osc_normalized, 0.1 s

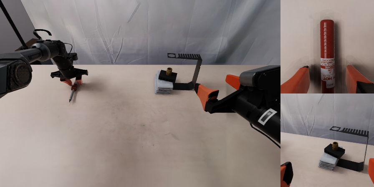R 264 -212 247, 93 30 -21, 31 -95 0, 99. L 548 320 19, 26 3 -97, 11 -99 0, 46. Camera -15 -9 493, 71 -1 -71, -1 -100 0

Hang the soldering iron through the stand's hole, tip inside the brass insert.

[0.000, 0.000, 0.000, 0.000, 0.000, 0.000, -1.00, 0.000, 0.000, 0.000, -0.003, -0.002, -0.003, 1.00]
